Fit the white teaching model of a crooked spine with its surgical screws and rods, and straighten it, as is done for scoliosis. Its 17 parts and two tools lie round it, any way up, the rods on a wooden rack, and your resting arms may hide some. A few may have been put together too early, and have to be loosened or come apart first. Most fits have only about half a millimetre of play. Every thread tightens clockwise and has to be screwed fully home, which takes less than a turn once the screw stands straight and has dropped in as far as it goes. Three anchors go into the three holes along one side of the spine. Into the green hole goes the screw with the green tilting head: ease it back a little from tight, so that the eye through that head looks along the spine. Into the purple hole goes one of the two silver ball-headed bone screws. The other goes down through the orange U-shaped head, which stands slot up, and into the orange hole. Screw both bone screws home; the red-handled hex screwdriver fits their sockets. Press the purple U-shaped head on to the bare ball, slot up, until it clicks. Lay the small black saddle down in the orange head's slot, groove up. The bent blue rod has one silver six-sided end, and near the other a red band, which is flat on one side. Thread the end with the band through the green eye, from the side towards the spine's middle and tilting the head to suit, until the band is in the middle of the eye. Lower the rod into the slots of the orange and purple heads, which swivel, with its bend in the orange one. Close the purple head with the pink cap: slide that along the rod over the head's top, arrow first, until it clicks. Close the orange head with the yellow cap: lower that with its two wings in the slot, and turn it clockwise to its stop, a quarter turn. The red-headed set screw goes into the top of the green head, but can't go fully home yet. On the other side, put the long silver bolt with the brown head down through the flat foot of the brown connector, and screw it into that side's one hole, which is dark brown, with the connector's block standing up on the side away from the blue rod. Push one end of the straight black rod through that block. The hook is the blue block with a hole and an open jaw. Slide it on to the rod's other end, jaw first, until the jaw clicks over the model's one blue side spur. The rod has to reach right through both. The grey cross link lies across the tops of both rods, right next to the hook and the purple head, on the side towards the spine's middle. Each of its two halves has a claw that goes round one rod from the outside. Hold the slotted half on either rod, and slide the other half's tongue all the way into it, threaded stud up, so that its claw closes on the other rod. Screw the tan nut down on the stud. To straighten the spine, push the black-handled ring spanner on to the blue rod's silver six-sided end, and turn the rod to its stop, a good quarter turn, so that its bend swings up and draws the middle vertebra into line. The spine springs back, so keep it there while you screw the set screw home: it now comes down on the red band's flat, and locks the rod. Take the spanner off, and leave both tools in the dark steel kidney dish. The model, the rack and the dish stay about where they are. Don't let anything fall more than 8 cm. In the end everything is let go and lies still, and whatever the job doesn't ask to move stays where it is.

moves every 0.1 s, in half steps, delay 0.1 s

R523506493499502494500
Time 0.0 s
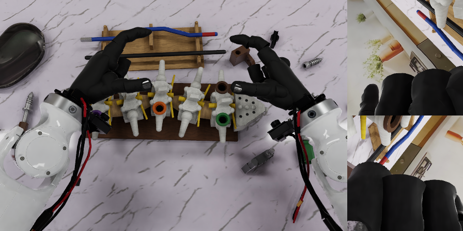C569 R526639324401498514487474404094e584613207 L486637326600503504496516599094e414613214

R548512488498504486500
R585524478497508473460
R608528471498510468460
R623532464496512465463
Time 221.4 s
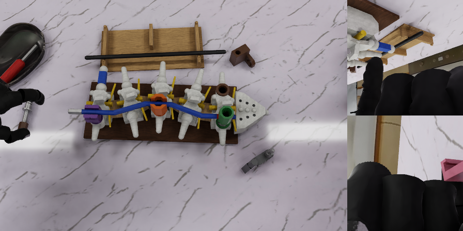C569 R630669359570564531541501409033e600585253 L429644307552585494537484591047e380579204

R500500498500500500490
R500500498500500500490
R500500500500500500490
hold
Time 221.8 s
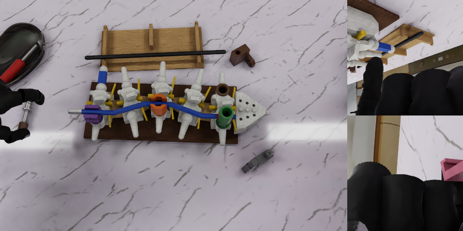C569 R630669359570564531541501409033e601584253 L429644307552585494537484591047e380579204

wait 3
R500478500
R500456500
R480440498499502506490
R454442495499502510490
R411456487500502520490
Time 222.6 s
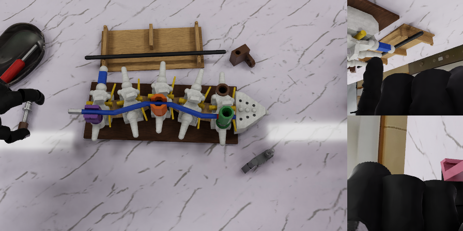C569 R628660357569567528539500408033e608579249 L429644307552585494537484591047e380579204

R384468480499504528490
R366474474496504532490
R366474472494504532490
R369472470494504532490
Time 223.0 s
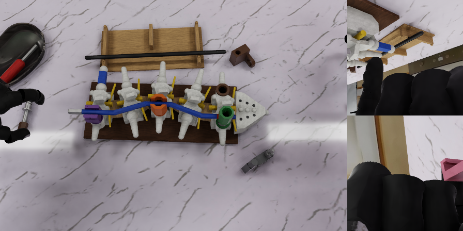C569 R604655351555580523533504406033e613575244 L429644307552585494537484591047e380579204

R369472470496504532490
R371474470496506532490
R371474468496506530490
R369472470496506530490
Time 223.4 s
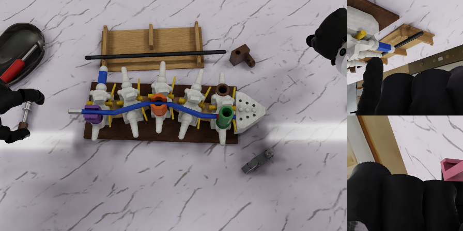C569 R582651345539590518528507404033e613575243 L429644307552585494537484591047e380579204

R367472470494506532490
R369472470496506532490
R371472470496506532490
R371474468494506532490
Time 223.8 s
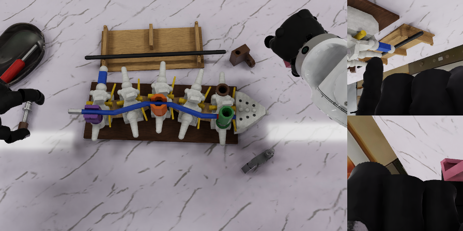C569 R556647339519597512521508403033e610578245 L429644307552585494537484591047e380579204

R371472470496506532490
R371474468496506532490e462542514
R373476467494506532490e458544515
R373474467494506532490
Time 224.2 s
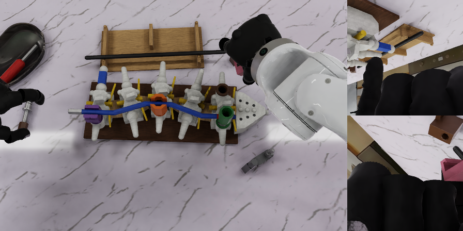C569 R527642331495600507513508401033e602585249 L429644307552585494537484591047e380579204

R373474469494506532490
R373474467494506532490
R375476467494508532490
R373486467494508532490
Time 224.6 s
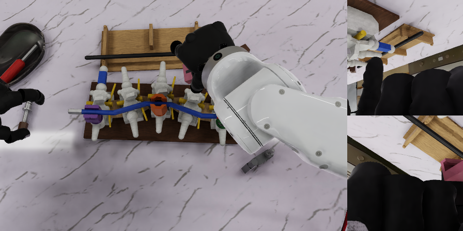C569 R505638326476597505508507401033e593593253 L429644307552585494537484591047e380579204

R373498467492508531490
R377508467492508531490
R377514465492508531490
R379516465492508529490
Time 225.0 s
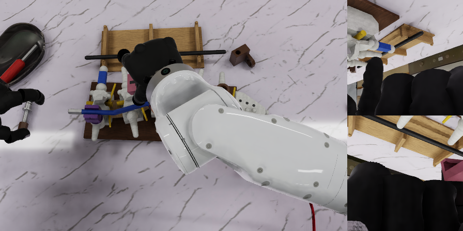C569 R479637319455589502501503400033e577602253 L429644307552585494537484591047e380579204

R379516467492508529490e403554456
R399520472493506525490e411546449
R416528474493506521490
R447534486496506514490
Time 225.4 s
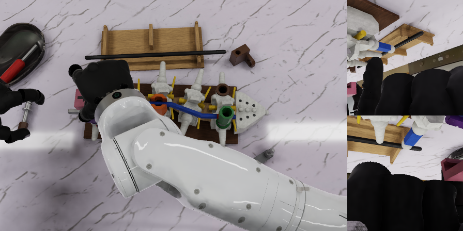C569 R454640312437578502496499400033e559611245 L429644307552585494537484591047e380579204

R465536490495504509490
R486538498
R496534500
R502520502
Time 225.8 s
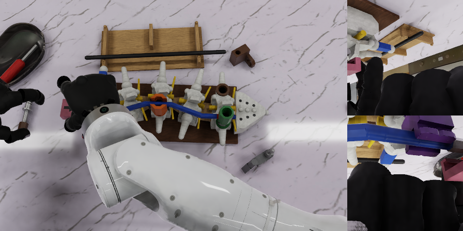C569 R450646311434575501495497400033e553614241 L429644307552585494537484591047e380579204

R502506502e495504489
R500496502e495504491
hold
hold
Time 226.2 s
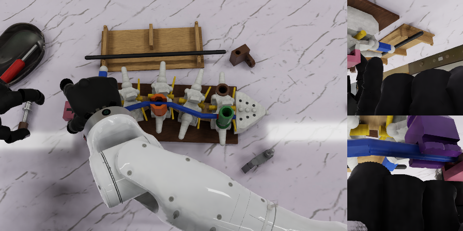C569 R450648311434575501495497400033e553614239 L429644307552585494537484591047e380579204

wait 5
R502502502502498498490
R504506502504498497490
R506506503
R504506498
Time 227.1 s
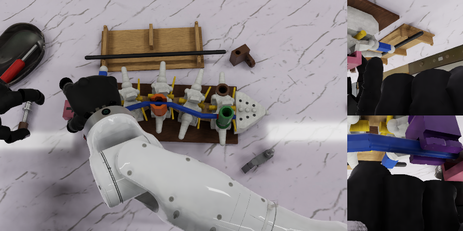C569 R450648311435576502495498400033e553614239 L429644307552585494537484591047e380579204

hold
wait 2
R506502501
R508500501
R510500501
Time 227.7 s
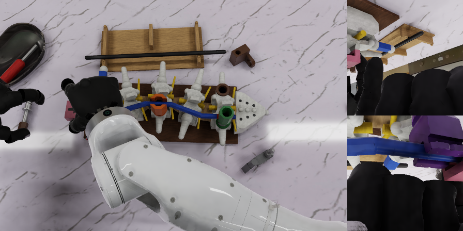C569 R451649311435576502495499400033e554614239 L429644307552585494537484591047e380579204

R510500499
R510502499
R510502499
R506500499
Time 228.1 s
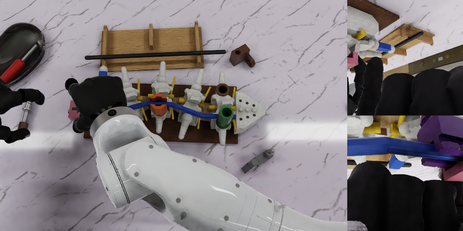C569 R453648311435576502495499400033e555615239 L429644307552585494537484591047e380579204

hold
hold
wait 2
R506502501
R512502499
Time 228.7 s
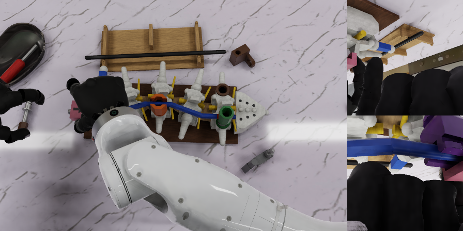C569 R453648311435576502495499400033e556615239 L429644307552585494537484591047e380579204

R514502500
R512500499
R512500499
R514500500
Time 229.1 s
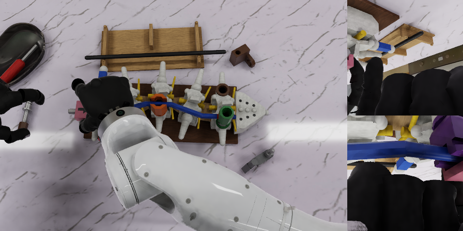C569 R456648311435576502495499400033e558615238 L429644307552585494537484591047e380579204

R514502500
R512502499
R510502499
R510502499
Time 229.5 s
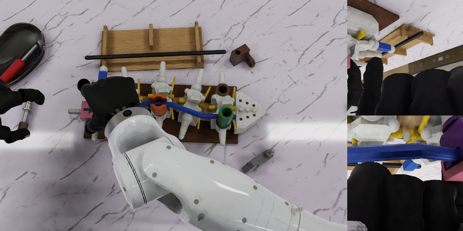C569 R458649311435576502495499400033e560615238 L429644307552585494537484591047e380579204

R508502499
R506502501
R506504503
R504504502
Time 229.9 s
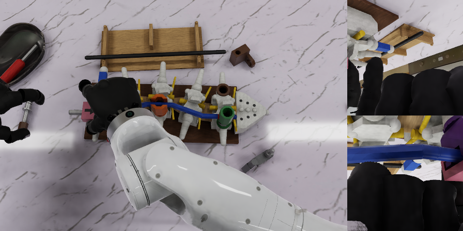C569 R459648311435576502496499400033e561615237 L429644307552585494537484591047e380579204

R504502502
R504502502
R504502502
R504502502
R504502502
R504502502
R504502502
R504502502
R504502502
R504502502
R504502502
R502502502500502500519
R502502502500502500519
R502502500500500500511
R491494495
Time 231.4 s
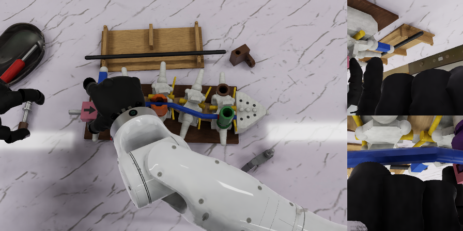C569 R460650312436577503494499400044e561615237 L429644307552585494537484591047e380579204

R491494495
R493496495
R495496495
R496474498
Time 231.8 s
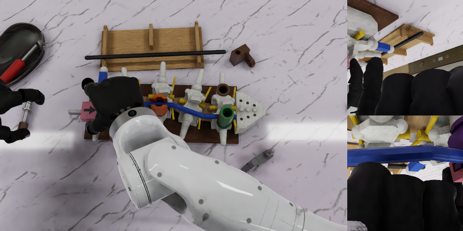C569 R460649311435576502495499400045e562615237 L429644307552585494537484591047e380579204

R498452498
R528442503502506500500
R556448503502514500500
R596468503504522502481
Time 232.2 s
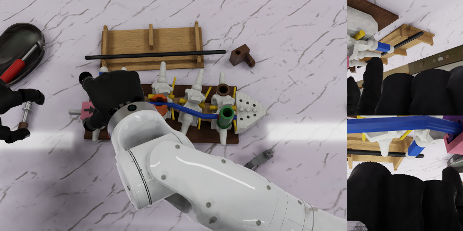C569 R463641311435576504492498400045e565614237 L429644307552585494537484591047e380579204

R619482498503528504481e563510427
R635496498502532502494e561508409
R636496494502532504500
R639496498503532504500
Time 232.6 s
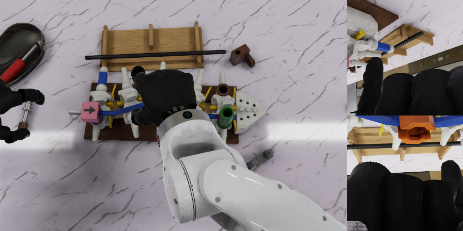C569 R490637311436574521471501404028e577614223 L429644307552585494537484591047e380579204

R637496496503532504500e543490406
R637496496504532502500e530488401
R640498494502532502500
R641502497502532502500
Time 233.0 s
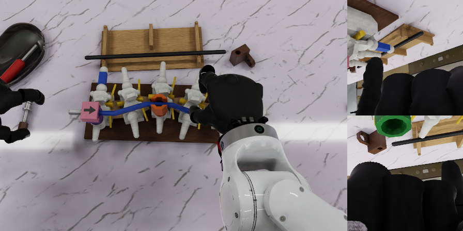C569 R513636310439572534453503412028e585612208 L429644307552585494537484591047e380579204

R641504499504534502500e506480414
R639520498502534502500e487484410
R637536496502532504500
R639544496502532502500
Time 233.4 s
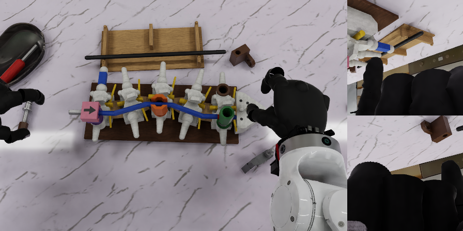C569 R540637310446569549435503424028e587608193 L429644307552585494537484591047e380579204

R640546494502532500500
R635544496502532500500
R637544496502532502500
R637544496502530502500e470506482
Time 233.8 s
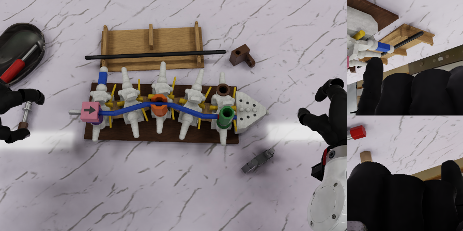C569 R570647310458566562418502442028e583607183 L429644307552585494537484591047e380579204

R640544494502532500500
R638544494502532502500
R635542498502532502500
R635538500502532502500
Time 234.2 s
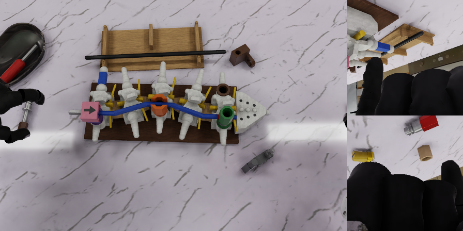C569 R596655309471564571408502461028e578609183 L429644307552585494537484591047e380579204

R629538499504530502500
R613532499504526500500
R595528497502522502500
R566518500502514502500
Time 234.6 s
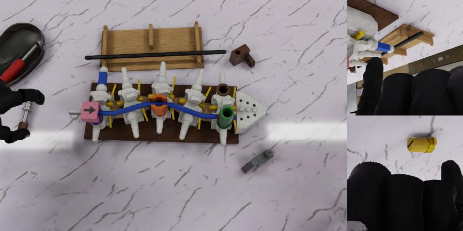C569 R618662309483562576402500478028e577611188 L429644307552585494537484591047e380579204

R550512500500510500500
R526506501
R512500501
R504498500
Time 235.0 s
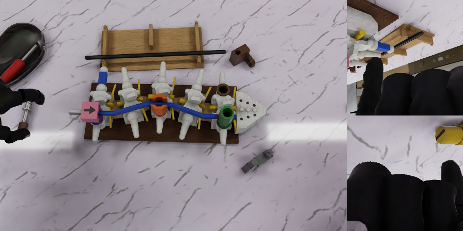C569 R624664309486562577402500482028e577612191 L429644307552585494537484591047e380579204

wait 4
R511512507501498506500
R521522513503496510500
R519528512501496506500
R509528511
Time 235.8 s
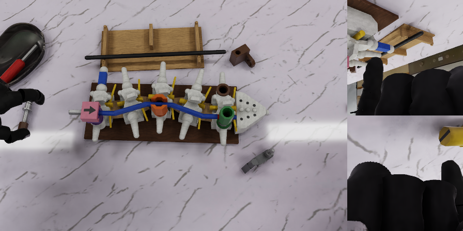C569 R627666311483561578402496481028e579613194 L429644307552585494537484591047e380579204

R499528510
R495526511
R493518505
R494508501
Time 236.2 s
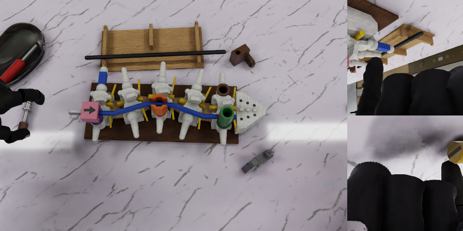C569 R628672313482561578402496481028e579613197 L429644307552585494537484591047e380579204

R496502502500500502471
R496502502500500502471
R496502500500500502491
R496502500500500500491
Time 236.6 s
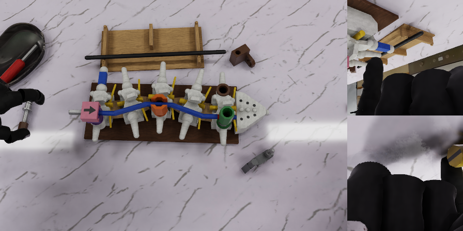C569 R627672313482560578402496481013e579613197 L429644307552585494537484591047e380579204

R498502500500500500491
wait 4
R500480500
R500458500
R504444502487494492491
R504446502474490485491
R501462506455484472491
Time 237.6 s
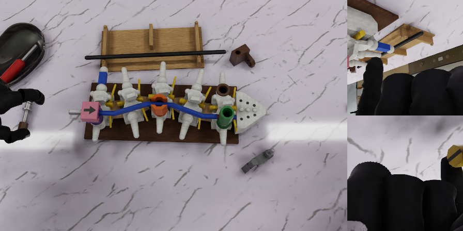C569 R627666312482567572402496479013e583611196 L429644307552585494537484591047e380579204

R497484508440480467491
R496490514434476464491
R494492515434474464491
R494494513432474464491e564444604
